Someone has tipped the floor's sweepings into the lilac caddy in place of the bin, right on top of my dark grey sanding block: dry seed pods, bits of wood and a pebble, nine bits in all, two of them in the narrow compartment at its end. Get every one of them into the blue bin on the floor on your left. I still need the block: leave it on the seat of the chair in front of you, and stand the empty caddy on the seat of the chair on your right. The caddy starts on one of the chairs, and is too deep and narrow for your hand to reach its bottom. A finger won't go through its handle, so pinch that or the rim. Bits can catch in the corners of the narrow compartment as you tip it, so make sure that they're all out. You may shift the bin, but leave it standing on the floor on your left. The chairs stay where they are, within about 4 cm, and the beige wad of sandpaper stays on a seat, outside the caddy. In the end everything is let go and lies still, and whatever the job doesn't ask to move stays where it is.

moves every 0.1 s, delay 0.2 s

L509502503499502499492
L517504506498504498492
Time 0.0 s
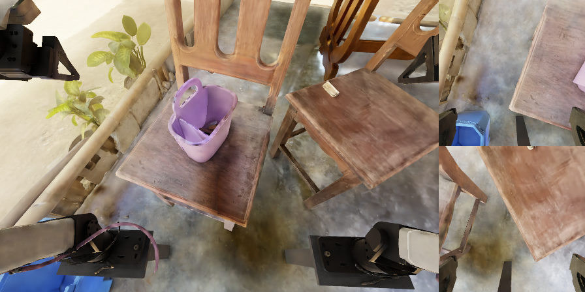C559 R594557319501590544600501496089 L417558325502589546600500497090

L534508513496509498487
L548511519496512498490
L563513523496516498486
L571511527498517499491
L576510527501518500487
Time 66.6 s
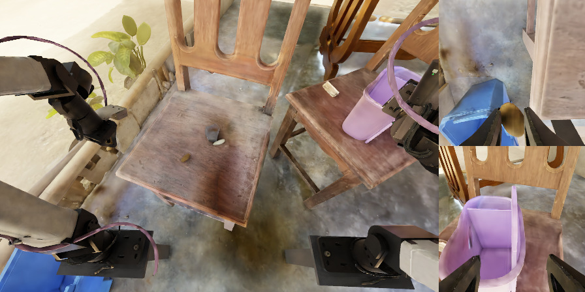C559 R613574324572528563566499425052 L409620322500600500595500468017

L419529454504468502500
L421535449503468502500
L428543442502469502500
L433548438501470502500
L442550432501471502500
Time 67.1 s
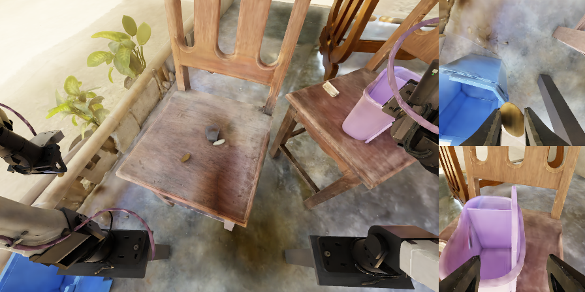C559 R613574324572528563566499425052 L370629299498600502596501527017

L447551430501472502500
L457553425501473501500
L464554423500474500500
L473548430500477500500
L478542439500480501500
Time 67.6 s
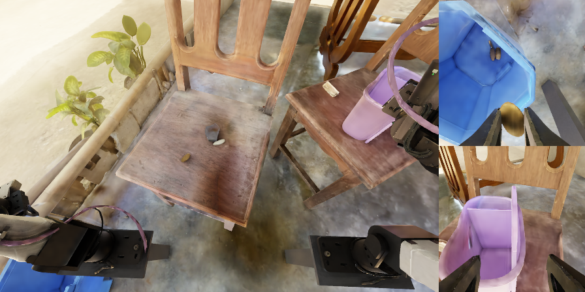C559 R613574324572528563566499425052 L352649267500600500574500567017

L485531455501486501500
L492525467501490500500
L496517483501496500531
L499512493501500500531
L500509499501501500518
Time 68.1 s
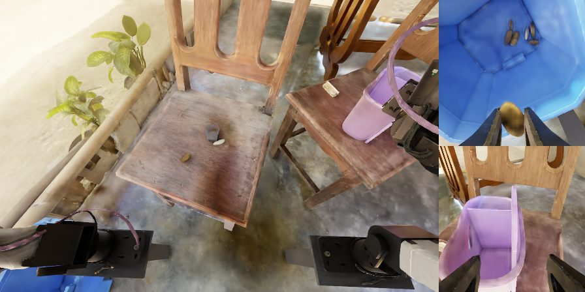C559 R613574324572528563566499425052 L347660247501600500556500583029

L500508500
L501508500
L502508500
L507501509501503497500
L511493518501504496500
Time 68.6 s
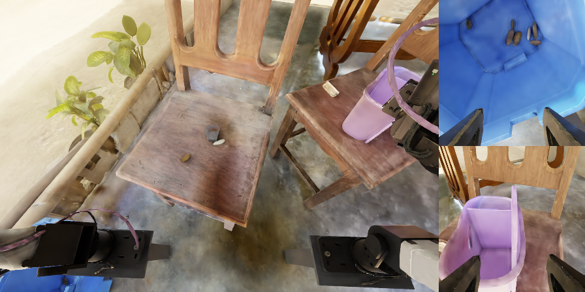C559 R613574324572528563566499425052 L347661247501600500556500583047

L518479535501509495500
L525467549500512494500
L533452563500517495500
L540444569500519496500
L551444570499521496500
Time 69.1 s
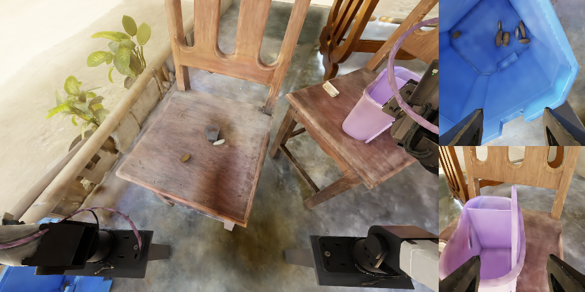C559 R613574324572528563566499425052 L351654261503600499569498572047

L559445567498522495500
L567449562498522495500
L571452556497522495500
L576456551497523496500
L578459549498525497500
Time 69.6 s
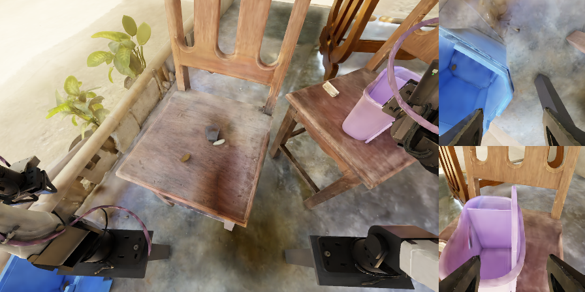C559 R613574324572528563566499425052 L369633294501600499592500539047

L580463547499526499500
L581466546501526500500
L588476538501527500500
L592483531501527500500
L596489519501527500500
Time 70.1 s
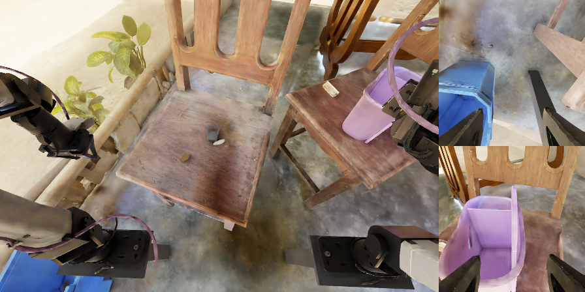C559 R613574324572528563566499425052 L403621317500600498600500493047

L597491512500526500500
L596494501500525499500
L595497494499525500500
L583499485498522500500
L573498482499519500500
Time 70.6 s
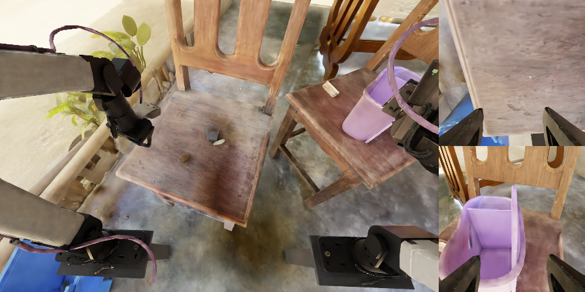C559 R613574324572528563566499425052 L445618323500600500585500448047

L551498483499513500500
L536497485499509500500
L517498491499503500500
L506498495
L500498497
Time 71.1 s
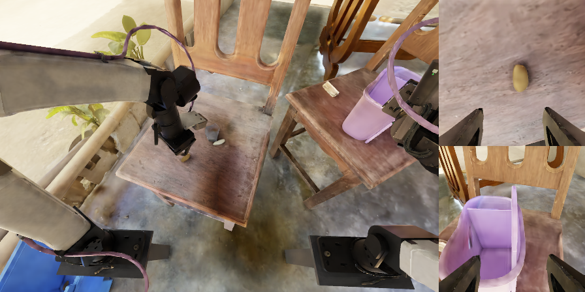C559 R613574324572528563566499425052 L468618318500600500569500428047

L500498498
L500498498
L499498498
L500498498
L500498499
hold
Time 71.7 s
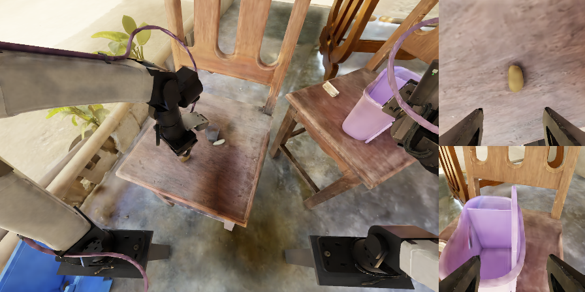C559 R613574324572528563566499425052 L468618317499600500571500429047

hold
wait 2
L504509505502500498500
L508519511505500497500
L506529508504500498500
L501538502501500499500
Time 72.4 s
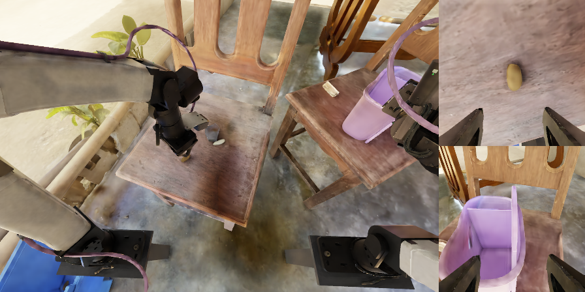C559 R613574324572528563566499425052 L469619318501600501571500430047

L496537495498500501500
L495533493497500502500
L497524495
L498518497
L498513498
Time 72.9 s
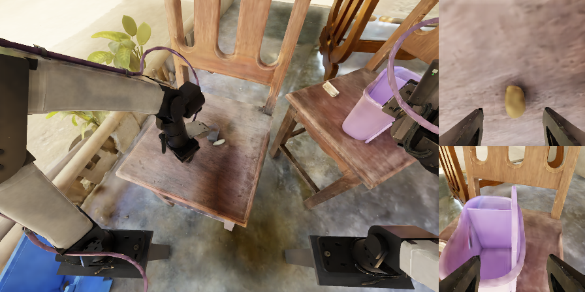C559 R613574324572528563566499425052 L468630317499600498571499430047

L498512498
L497511496
L497510495
L496509495
L496508495
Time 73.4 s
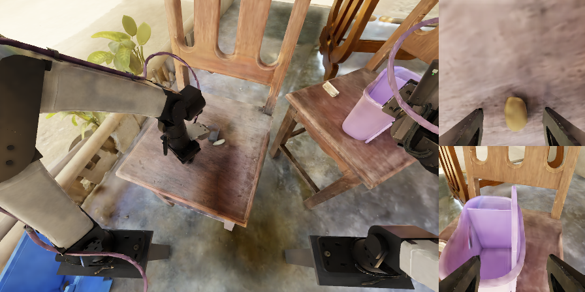C559 R613574324572528563566499425052 L469632318500600499571500430047

L496508495499501501495
L496508495499501501495
L497507496499501501490
L498504498500501501490
L498504497499501501490
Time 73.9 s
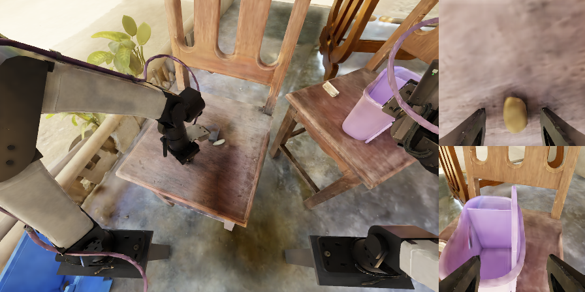C559 R613574324572528563566499425052 L468632317500600499571500430040

L498504497499500501490
L498504497499500501490
L498504497499500501490
L497504497499500501490
L497504497499500501490
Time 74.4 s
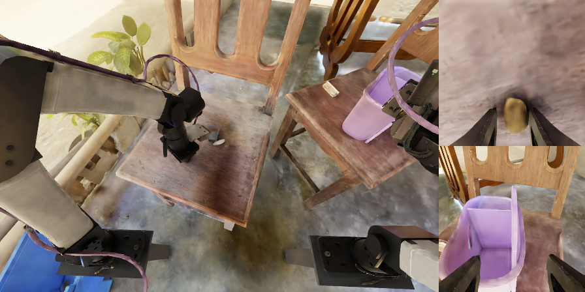C559 R613574324572528563566499425052 L468632318500600500571500430022

L498502496499501501491
L498501496499501501493
L498501496498501501495
L497501497498500501495
L494493492496500503505
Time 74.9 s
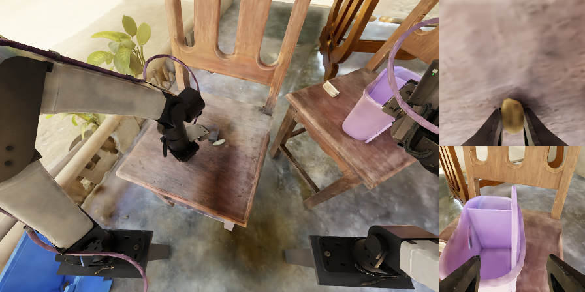C559 R613574324572528563566499425052 L469632318500600500571500430016

L492484487494501504500
L495477493497500502500
L500469500500500500500
L506469509504500498500
L508471512506500496500
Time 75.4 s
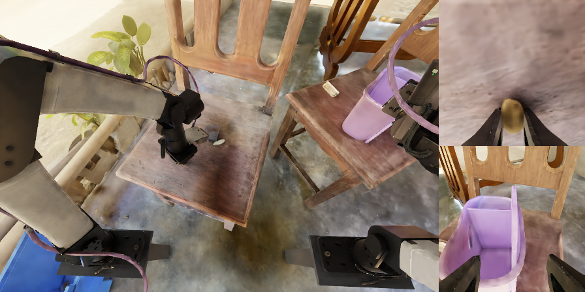C559 R613574324572528563566499425052 L466632314496600494571498430016

L506477510505500497500
L505481507504500498500
L505482507504500498500
L505482508504500497500
L505484508504500497500
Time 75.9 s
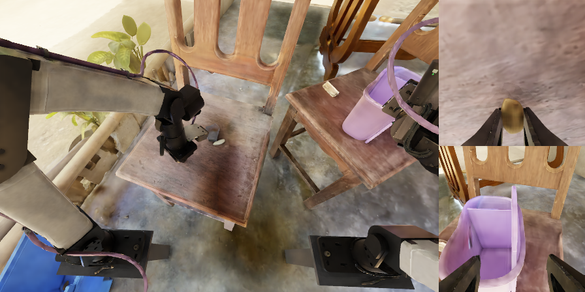C559 R613574324572528563566499425052 L467629315497600495571499430016

L504489506503500498500
L501496502
hold
hold
hold
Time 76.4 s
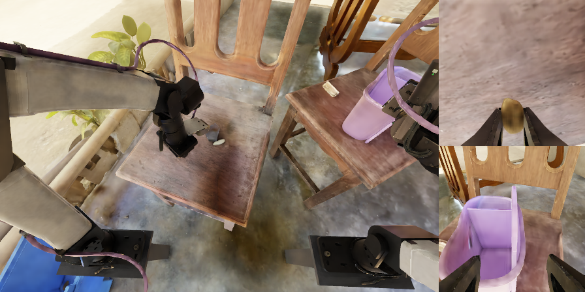C559 R613574324572528563566499425052 L468625317500600499571500430016

hold
L489497502499499501500
L479492503498497501500
L460488511499492501500
L445485519501488500500
L424490518501482500500
L411496511500479500500
L402502497498476501500
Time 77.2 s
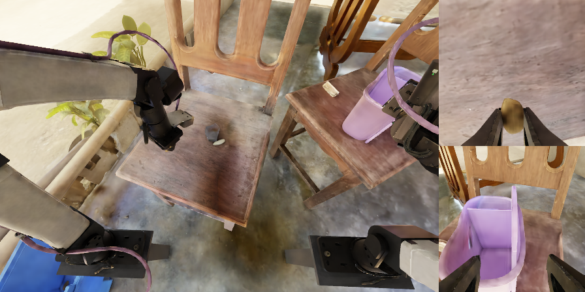C559 R613574324572528563566499425052 L452620324501600501582500442016

L401505487498476501500
L403506479499476500500
L404506476501475501500
L406513470502475501500
L409519465503475502500
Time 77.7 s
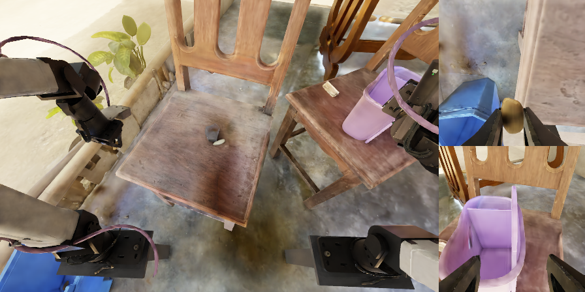C559 R613574324572528563566499425052 L409620320500600500598500483016

L414528456503476503500
L418535451502477503500
L425544443500477502500
L429549438500478502500
L438552432500479502500
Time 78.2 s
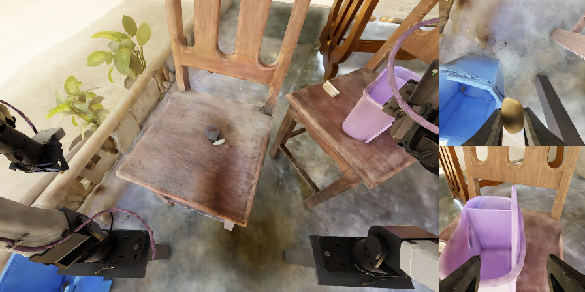C559 R613574324572528563566499425052 L373628300498600502597501526016

L444554428500479502500
L455556424500480501500
L462557422500480501500
L472551429500483501500
L477545437500485501500
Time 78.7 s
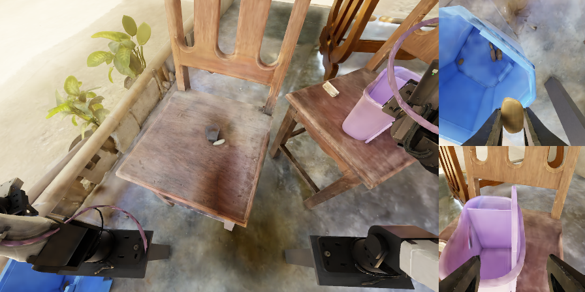C559 R613574324572528563566499425052 L353648267500600500580500560016

L484533455500490501500
L491527467500493500500
L497518483500497500531
L501513493500500499531
L502509499500501499518
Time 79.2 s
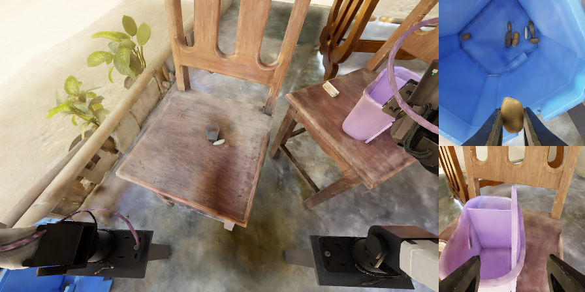C559 R613574324572528563566499425052 L347660247500600500567500575028

L502509500
L502509500
L502509500
L508502509500504497500
L511493518500507496500
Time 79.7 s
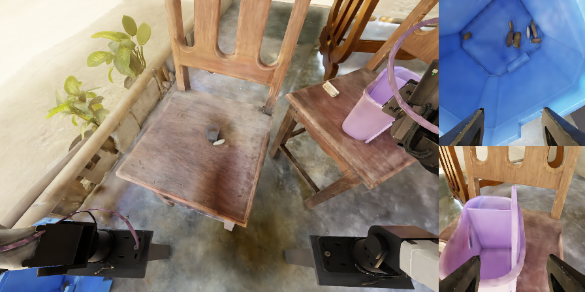C559 R613574324572528563566499425052 L347661247501600500567499574045

L519479534500513495500
L526468548500518494500
L534453562499525495500
L540447569499528496500
L551446571499531496500
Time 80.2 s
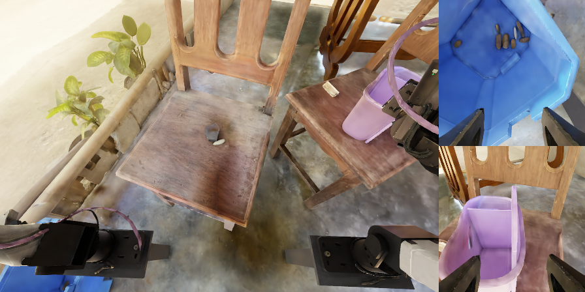C559 R613574324572528563566499425052 L351655262503600500580497560045

L558447567498532495500
L565451561497533495500
L568453558497534495500
L571456556497534496500
L570457555498535498500
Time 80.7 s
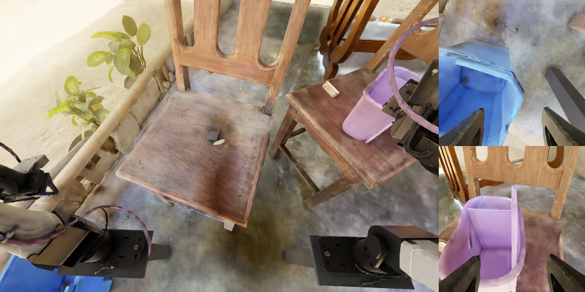C559 R613574324572528563566499425052 L370634295502600499599498512045

L573461555499535499500
L576466553500535500500
L582474548500534500500
L584479545500533500500
L588487537499532500500
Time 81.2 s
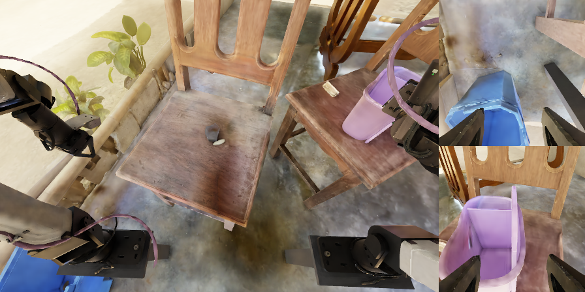C559 R613574324572528563566499425052 L400621322501600499590499456045

L590495531497531500500
L593500520496530500500
L594500514496529501500
L595499505496527501500
L595498500497526501500
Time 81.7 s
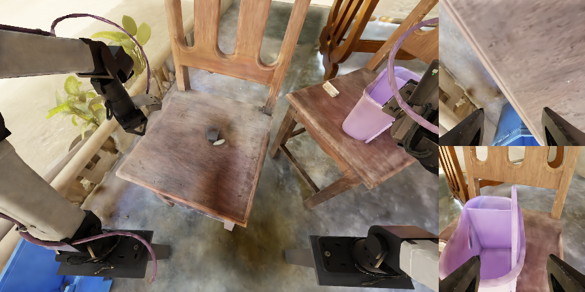C559 R613574324572528563566499425052 L440618338500600500557500418045

L593499490497525501500
L591499484497524502500
L580499479497520502500
L570499478498517502500
L548500480498511502500
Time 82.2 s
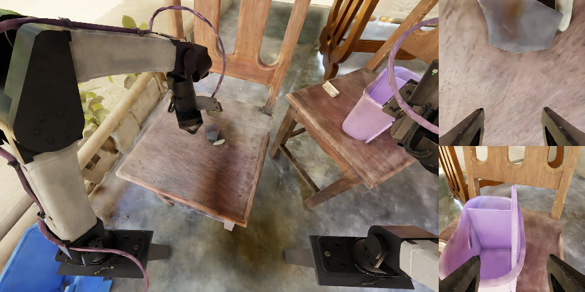C559 R613574324572528563566499425052 L483618337500600500518500402045

L534500484499508501500
L513500491498502502500
L503500495
L498500497498498502500
L497501497
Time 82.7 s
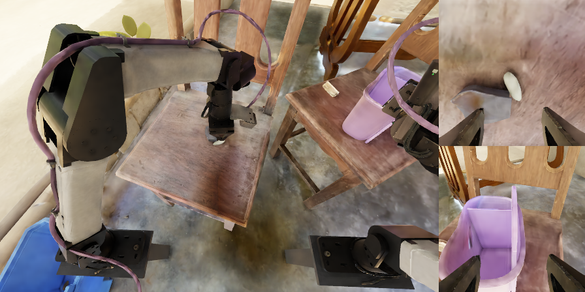C559 R613574324572528563566499425052 L498618332501600500504500400045

L497501497
L498501497
L498501498
hold
hold
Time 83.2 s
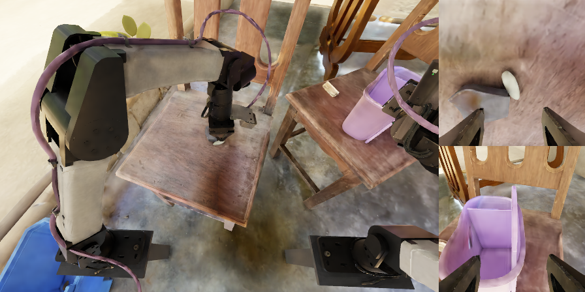C559 R613574324572528563566499425052 L498618332499600499505499400045

hold
hold
L504509504502500498500
L507519508504500496500
L505529506503500497500
L501538502
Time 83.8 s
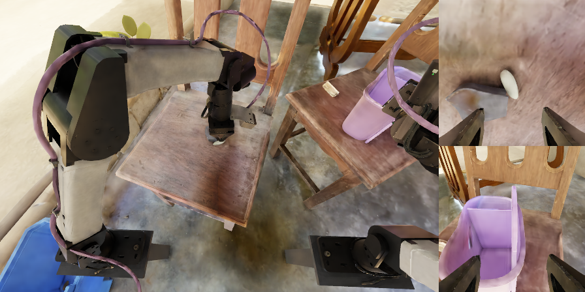C559 R613574324572528563566499425052 L498619332500600500506500400045

L497537498499500501500
L495532496498500502500
L497522498
L497518498
L496515497
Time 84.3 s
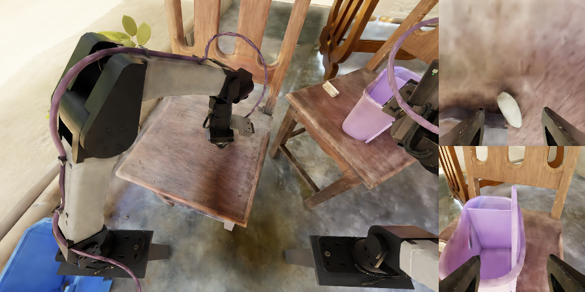C559 R613574324572528563566499425052 L498630332500600499506499400045

L496512498
L496510497
L496509497
L495508497
L495508497
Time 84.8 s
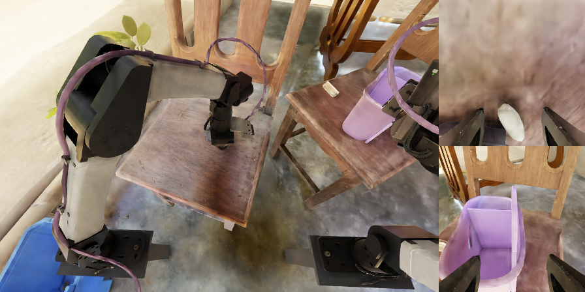C559 R613574324572528563566499425052 L498632332500600499506499400045

L495508497500500501495
L495506497499500501495
L495505497499500501490
L495502497499500501490
L495502497499500501490
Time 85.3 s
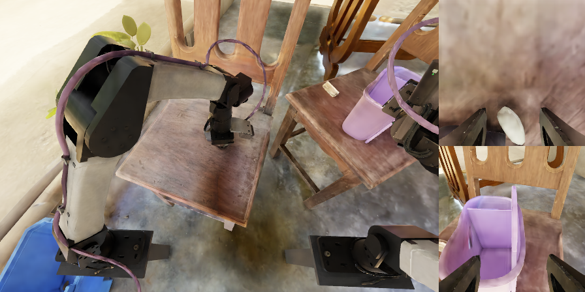C559 R613574324572528563566499425052 L499633332500600500506500400038

L495502497499500501490
L495502497499500501490
L495502497499500501490
L496502497499500501490
L496502497499500501491
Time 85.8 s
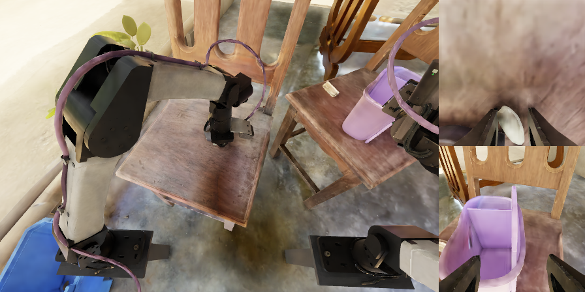C559 R613574324572528563566499425052 L498633332500600500506500400020

L496502498499500501492
L496502498499500501493
L496502498499500501495
L496502498499500501505
L493494494498500503500
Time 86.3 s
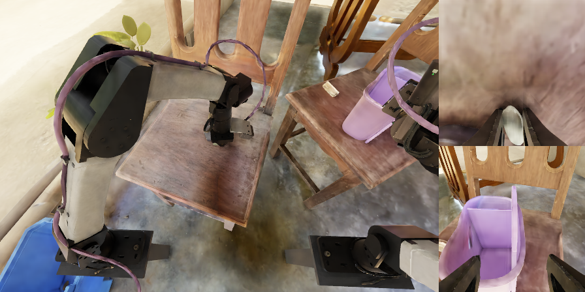C559 R613574324572528563566499425052 L498633332500600500506500400015

L490485490496500504500
L493478494497500503500
L497470498499500501500
L502470503
L507472508504500497500
L508475509505500496500
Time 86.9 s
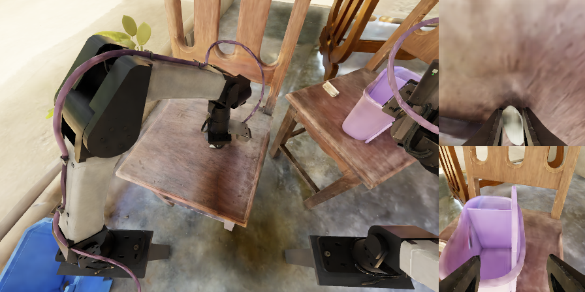C559 R613574324572528563566499425052 L495631329496600495506495400015

L508476509505500496500
L509476510505500495500
L509476510505500495500
L508478509505500495500
L506485506503500497500
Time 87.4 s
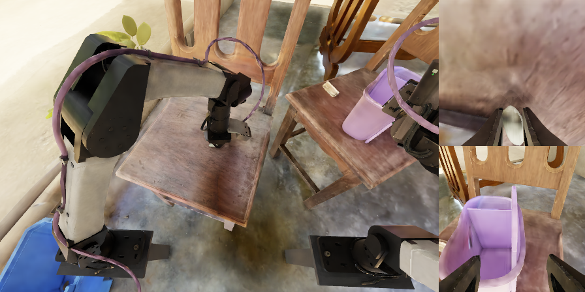C559 R613574324572528563566499425052 L496629330496600496506496400015

L502495502
hold
L499505498
L499505498
L499505499
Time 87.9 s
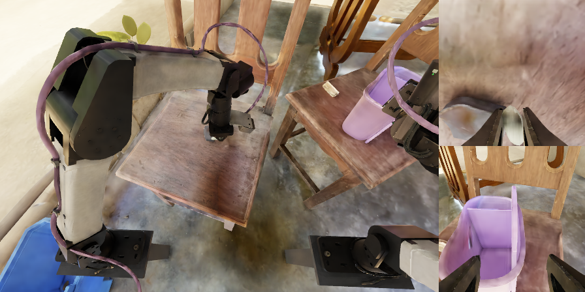C559 R613574324572528563566499425052 L497624332500600499506499400015

L499504499
L499504499
L499504499
L499504499
L499504499
L499504499
L495497502500498500500
L491489505500496500500
L471488513501489499500
L455488520502483498500
L429488522503475498500
L415486522504470497500
L406485516505467497500
L404487511506465498500
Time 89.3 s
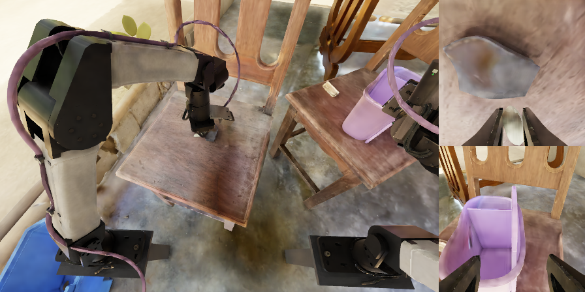C559 R613574324572528563566499425052 L474624337498600495531496405015

L404489500506464498500
L405491492505463499500
L406491483506461499500
L407492478506459500500
L409495471507457501500
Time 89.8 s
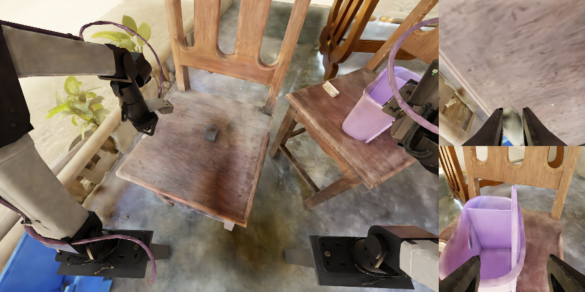C559 R613574324572528563566499425052 L430622334500600495575497434015

L411499468507456501500
L415506462507456502500
L417511459507456503500
L422518455507456504500
L423522452507456505500
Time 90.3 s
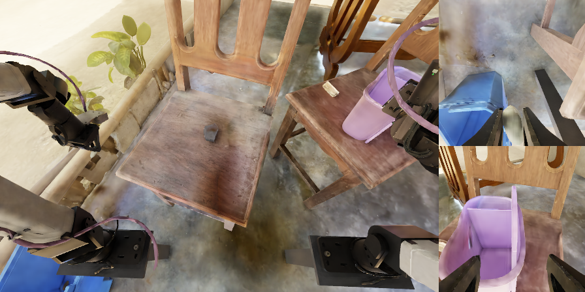C559 R613574324572528563566499425052 L392625316502600497600498492015

L427528447506456506500
L429535442505456506500
L436543434503457505500
L440546429503457504500
L448547425502459504500
